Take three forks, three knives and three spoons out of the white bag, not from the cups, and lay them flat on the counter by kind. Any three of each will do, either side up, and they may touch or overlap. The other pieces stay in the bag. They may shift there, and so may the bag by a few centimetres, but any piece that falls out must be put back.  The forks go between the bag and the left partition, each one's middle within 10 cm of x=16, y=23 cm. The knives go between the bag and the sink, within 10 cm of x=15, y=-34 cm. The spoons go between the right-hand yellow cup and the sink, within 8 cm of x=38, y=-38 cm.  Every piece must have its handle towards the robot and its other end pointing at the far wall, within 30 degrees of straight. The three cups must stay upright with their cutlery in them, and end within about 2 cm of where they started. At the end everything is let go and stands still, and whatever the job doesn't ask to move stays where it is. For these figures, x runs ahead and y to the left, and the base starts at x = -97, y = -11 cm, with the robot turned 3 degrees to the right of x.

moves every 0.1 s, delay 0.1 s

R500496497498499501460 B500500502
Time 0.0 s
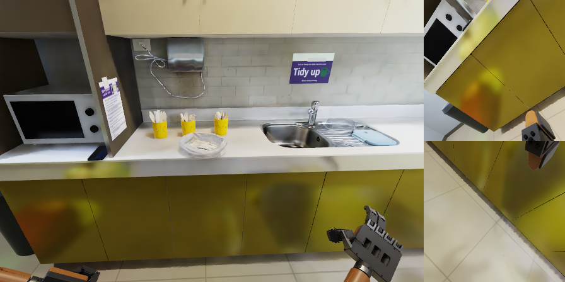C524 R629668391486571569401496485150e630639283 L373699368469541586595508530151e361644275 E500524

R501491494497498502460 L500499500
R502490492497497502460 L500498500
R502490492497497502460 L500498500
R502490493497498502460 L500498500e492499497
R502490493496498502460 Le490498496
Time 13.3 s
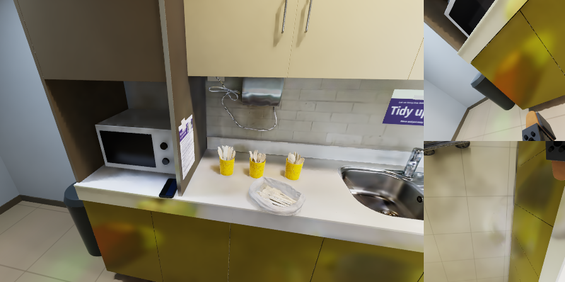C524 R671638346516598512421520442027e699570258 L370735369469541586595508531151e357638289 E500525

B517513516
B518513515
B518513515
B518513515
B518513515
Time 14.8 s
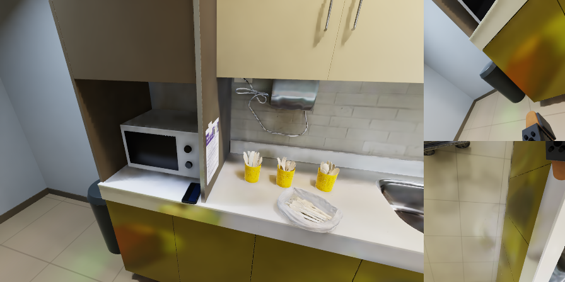C525 R672639347516598512421520442027e700571258 L371736368468541585595508531151e358638288 E500525

B517513515
B517513515
B518513515
B518513515
B518513515
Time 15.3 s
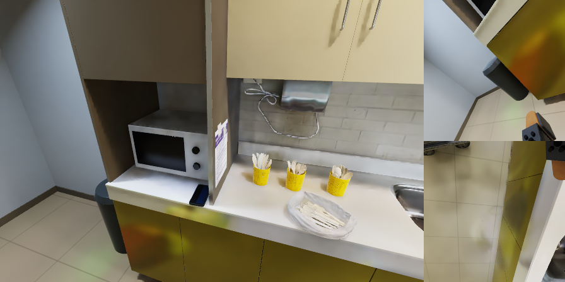C524 R675640353516598512421520442027e703572265 L373736373468541585595508532151e361639293 E500524

B518513515
B518513515
B517513515
B517513516
B517513516
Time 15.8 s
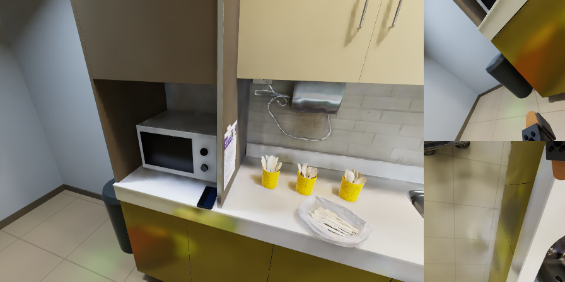C525 R675642349516598512421520442027e704574260 L374739370468541585595508531151e361641290 E500524

B518513516
B518513516
B518513515
B518513515
B518513515
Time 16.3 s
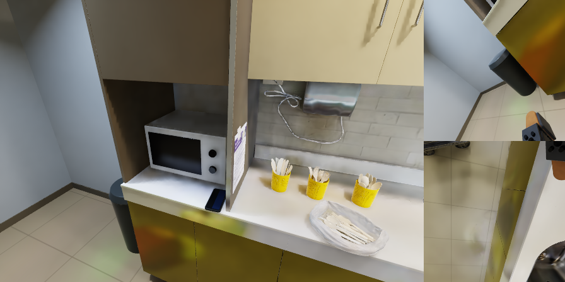C524 R674638350516598512421520442027e702570261 L373735373469541586595508531151e360638293 E500524

B518513515
B518513515
B517513515
B517513515
B517513515
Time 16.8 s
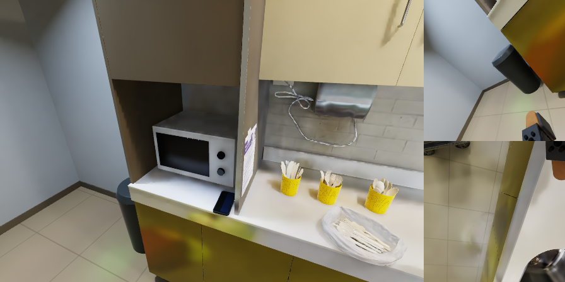C524 R674638348517598512421520443027e701570259 L373735372469541586595508530151e359637292 E500524

B518513515
B518513515
B518513515
B518513515
B518512515
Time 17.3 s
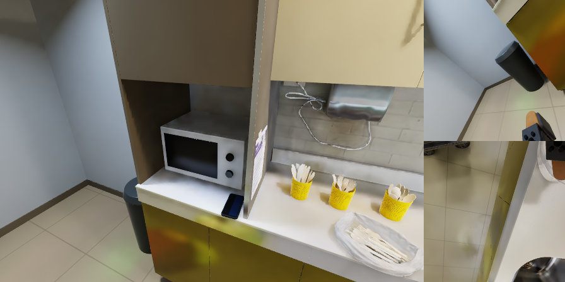C524 R676640347517598512421520442027e704572258 L375737370469541586595508530151e362639290 E500524

B518512515
B517512515
B517513516
B517513516
B518513515
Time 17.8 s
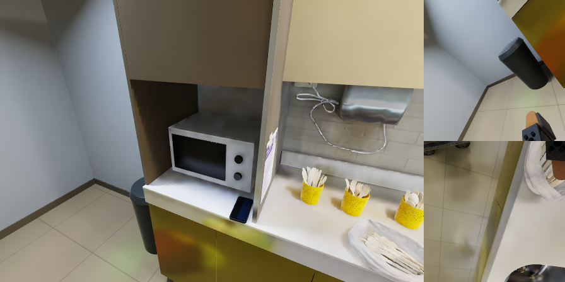C525 R673642343517598512420520443027e700573254 L372738368470541586595508530151e358641289 E500524

B518513515
B518513515
B518513515
B518513515
B518513515
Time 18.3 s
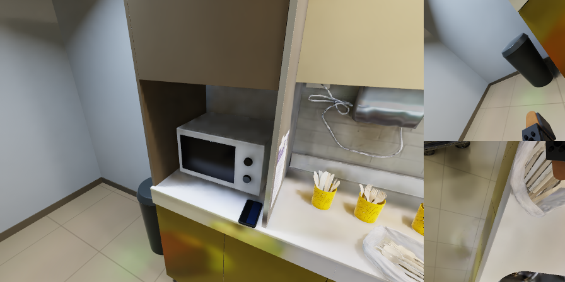C525 R674642346517598512420520443027e701574257 L373739371470541586595508530151e359642292 E500524

B518513515
B518512515
B518512515
B514509512
B510507509
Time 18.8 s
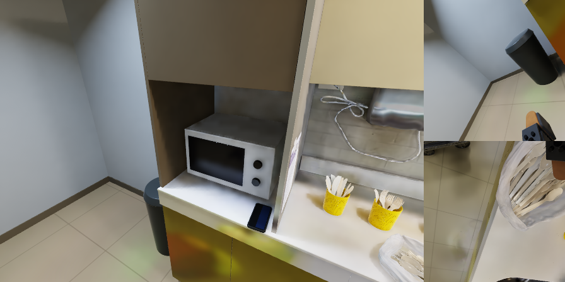C524 R676638349516598512421520442027e704570260 L374734370468541585595508531151e362637290 E500524

B506504506
hold
hold
hold
hold
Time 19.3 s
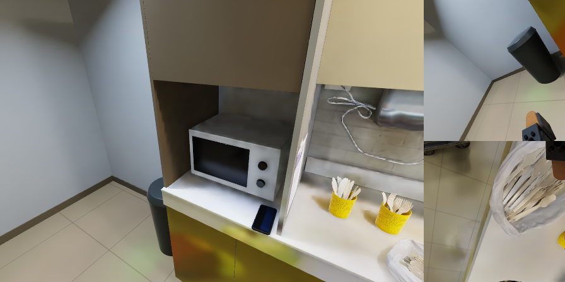C524 R673638346517598512420520443027e700570257 L372734372470541586595508530151e359637292 E496526

hold
E275568
E275568
E316529
E387502
E458500
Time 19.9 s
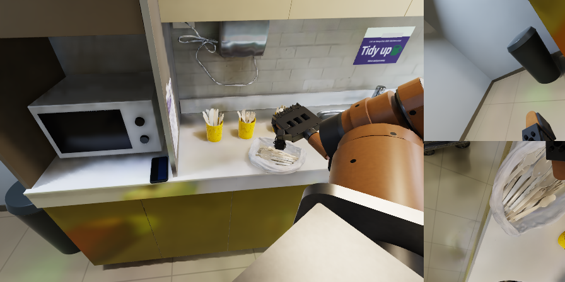C538 R575637428506598520472520406027e651569375 L321734264423541549557508582151e359637193 E463538

E493500
hold
hold
R501500502e501497500
R503501508497500500500e502487501
R505502516493499500500e502473502
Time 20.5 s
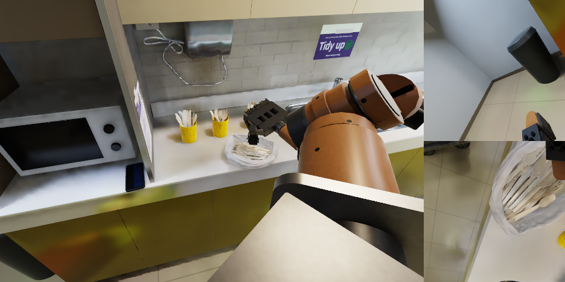C538 R547637437503598519485519403027e629567393 L318734239417541539545508589151e365636173 E455538

R507502522491499500500e501463503
R508501524490500501500e497460505
R506499523489501501500e494460506
R504498520489501501500e492463505
R502497516492501501500e492471505
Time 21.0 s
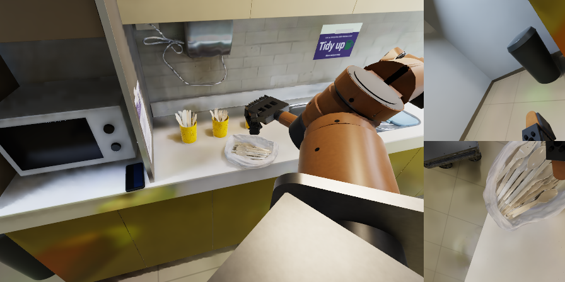C538 R549638447500600499485499401027e628550395 L318734239417541539545508589151e365636173 E455538

R502497510495500500500e494482503
R500498503e498492501
R501500501
hold
hold
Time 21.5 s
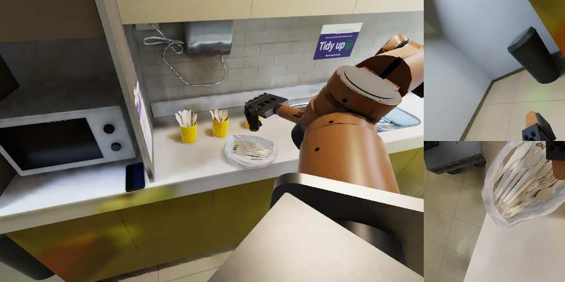C538 R550637451499600493485493401027e627543396 L318734239417541539545508589151e365636173 E455538

hold
R500501500501500500500e501504500
R500506499503499500500e503512499
R499512496505497499500e505522499
R495517493507496499500e505532499
R489520491508495499500e503540500
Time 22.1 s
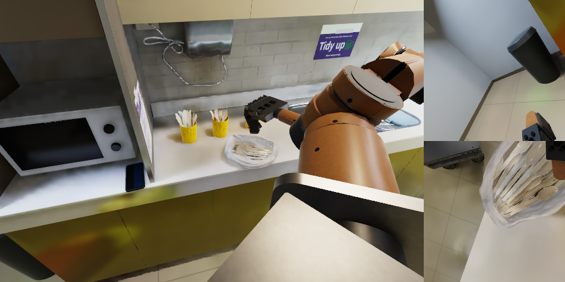C538 R550641449500600498488499401027e627549396 L318734239417541539545508589151e365636173 E455538

R482521488510493500500e499544501
R475521486511491500500e495546502
R469519484511490500500e490545503
R466514484510491501500e487541504
R468510485509492501500e486534504
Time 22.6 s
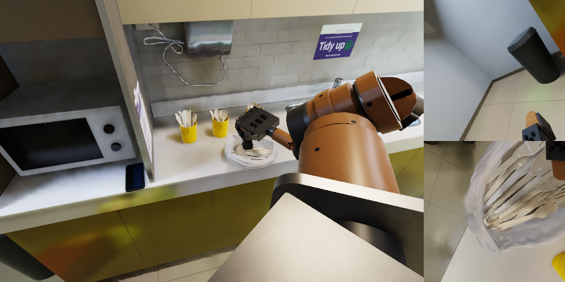C538 R538652443500598518502518402027e626571397 L318734239417541539545508589151e365636173 E455538

R473506488508493502500e487526503
R482503492505495501500e491516502
R493501497e496506501
hold
hold
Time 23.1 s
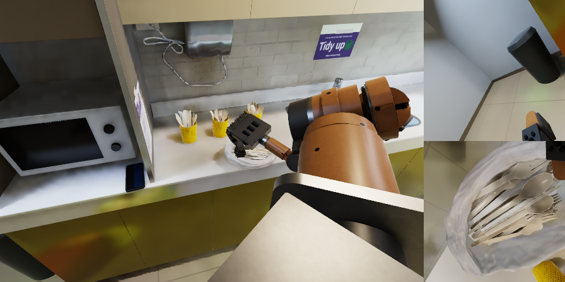C538 R529654438497596526511527404027e621581398 L318734239417541539545508589151e365636173 E455538

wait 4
R502503500499500500511
R504506500498500500511
R504505500
R504505499
R504506499499501500500
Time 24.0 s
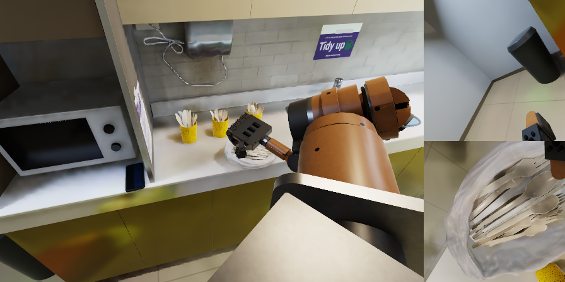C538 R530656438497597525511525404038e621581398 L318734239417541539545508589151e365636173 E455538

R504505500
R503504500
R503505499499500500500
R503505499
R503504500499500500500
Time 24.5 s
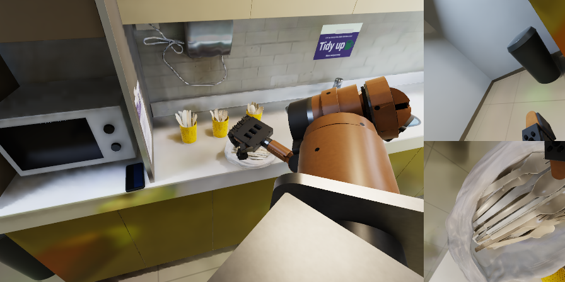C538 R532658438497597524510524403038e622582397 L318734239417541539545508589151e365636173 E455538

R502502500
R501502500
R500503500
R500503500
R500503500
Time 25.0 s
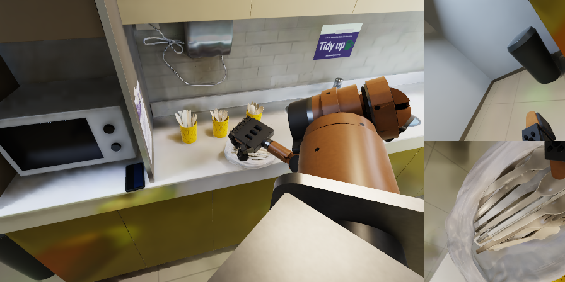C538 R533660438497597523510523403038e622582397 L318734239417541539545508589151e365636173 E455538

R500503500
R500502500
R500502499
R500502499
R499502500
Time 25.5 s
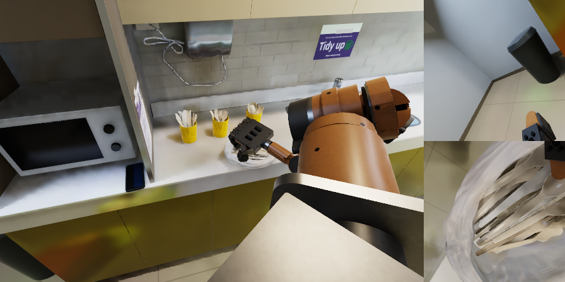C538 R533661438497597523510523403038e621583396 L318734239417541539545508589151e365636173 E455538

R499502500
R500502500
hold
R500502500
R500502499502500500490
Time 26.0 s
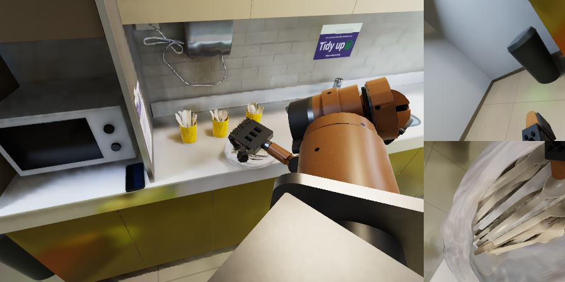C538 R533662438497597523510523403038e621584396 L318734239417541539545508589151e365636173 E455538

R500501499505500500490
R500501499505500501490
R500502500505500501490
R500502501503500500489
R500501501501500500492
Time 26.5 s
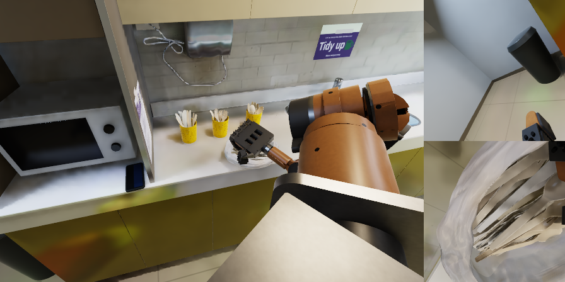C538 R533663438496595531510531405010e621589394 L318734239417541539545508589151e365636173 E455538

hold
hold
hold
hold
hold
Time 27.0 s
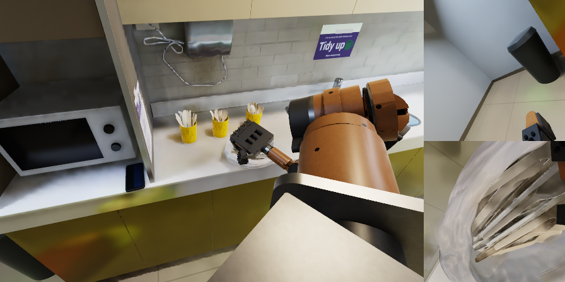C538 R533663438496595531510531406006e621589394 L318734239417541539545508589151e365636173 E455538

hold
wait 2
R500498500
R500497500
R500497500
R500496500
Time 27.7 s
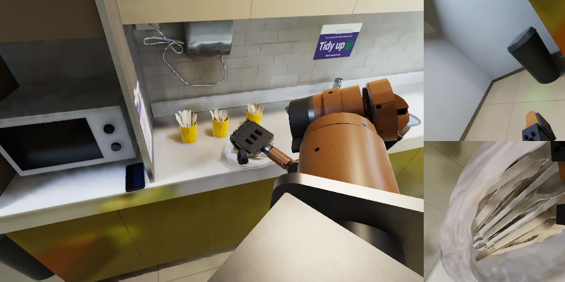C538 R533663438496595531510531406006e621589394 L318734239417541539545508589151e365636173 E455538

R500492500
R500489500
R500489500
R500489500
R500493500
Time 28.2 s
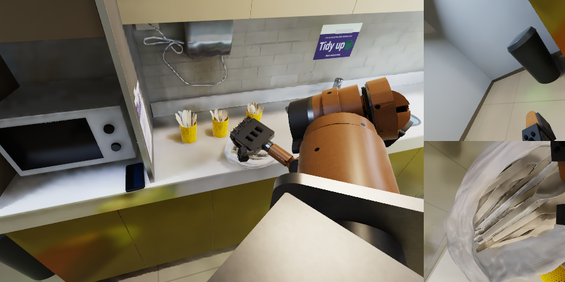C538 R533658438497595531510531406006e621585395 L318734239417541539545508589151e365636173 E455538

R500498501
hold
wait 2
R499491498e501493502
R496471495e503480506
R494458492e503471508
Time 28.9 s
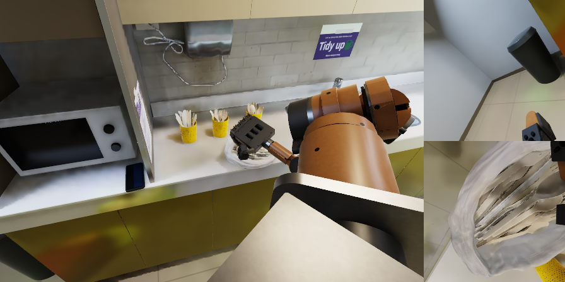C538 R532653437497595531510531406006e622583396 L318734239417541539545508589151e365636173 E455538

R495466493e502477506
R497486496e500490503
R499498499
hold
hold
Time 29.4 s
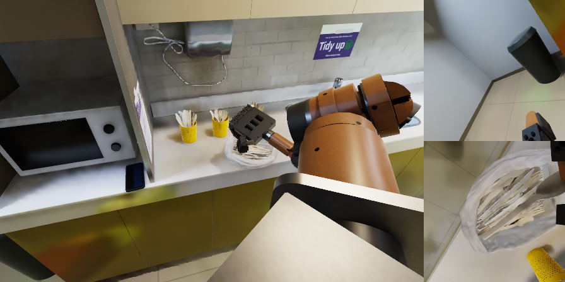C538 R530643435496595531510531406006e623575398 L318734239417541539545508589151e365636173 E455538

hold
R504501505499502500500e501499499
R516505519497508499500e505497496
R533509536494515498500e510494492
R551511549492521499500e515491488
R568511556491526500500e518489485
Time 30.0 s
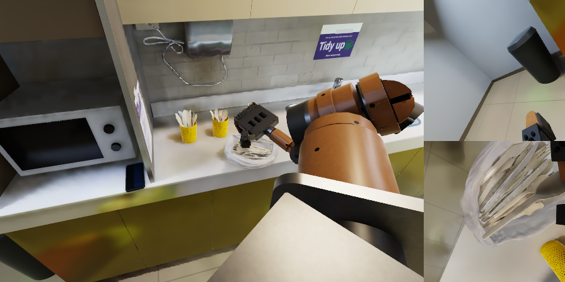C538 R541646447502597525494525403006e626573396 L318734239417541538545508589151e365636173 E455538

R583507557490530501500e519486483
R593501553490532503500e520483481
R597496545492531505500e519481480
R593490535494529506500e516481481
R582486525496525506500e513483483
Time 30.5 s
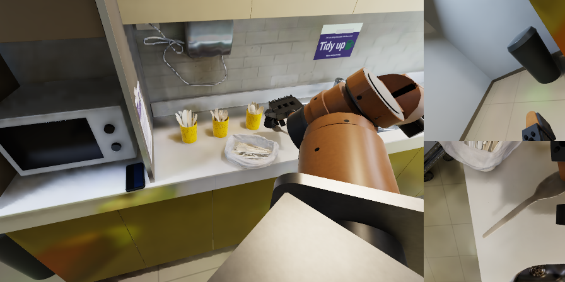C538 R587647474504600504442506419006e635565387 L318734239417541539545508589151e365636173 E455538

R562486517498519506500e510486487
R537491509500511504500e505492492
R514496503500504501500e502497497
R503499500
hold
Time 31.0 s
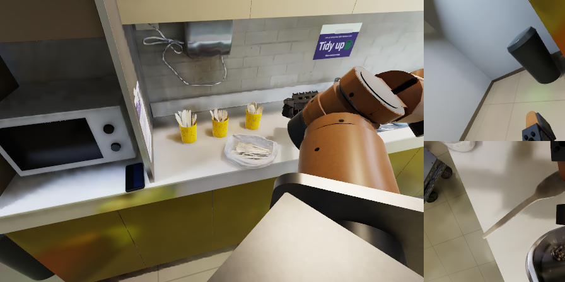C538 R609643480498600501424499435006e639560382 L318734239417541539545508589151e365636173 E455538

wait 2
R500501502e500503500
R500502509e499508501
R500504518501500500500e497516504
R499505526502501499500e495523506
R498506532e492529509
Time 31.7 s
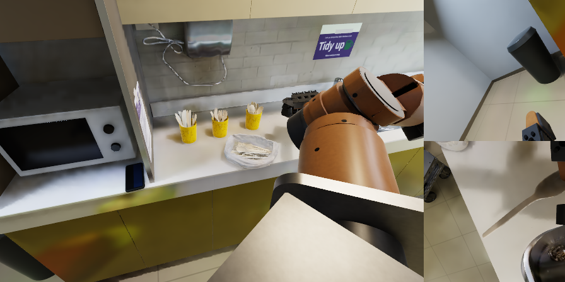C538 R610644485499600502424500435006e638565383 L318734239417541539545508589151e365636173 E455538

R497507537502501500500e489533510
R498507541502503501500e485536512
R497507542500503501500e480536514
R496507542499503502500e476535516
R496508540499504503500e473534517
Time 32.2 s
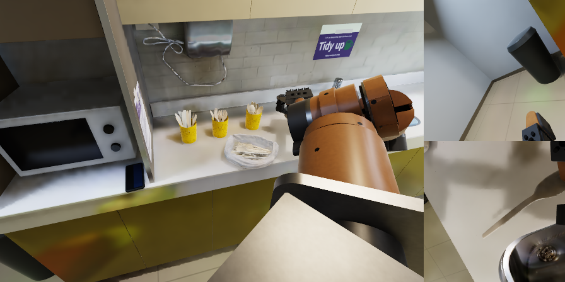C538 R609649506500600502422501438006e630583390 L318734239417541539545508589151e365636173 E455538

R494509537498505504500e469531518
R492511533497504506500e467526519
R490512528496503506500e467521518
R490512522495503506500e467517517
R487512518495502507500e469513515
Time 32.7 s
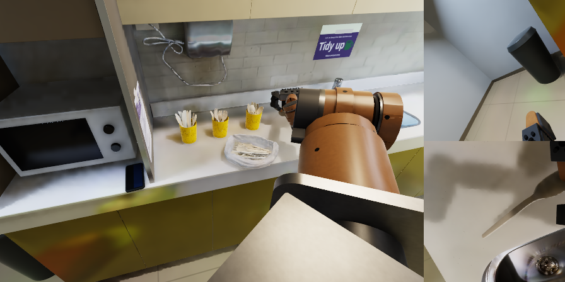C538 R606655523493600496418492443006e614597399 L318734239417541539545508589151e365636173 E455538

R486512513496502506500e472509513
R486510509496501505500e477505511
R489508506497500504500e483503508
R493504504499500503500e490502505
R497501502e496500502
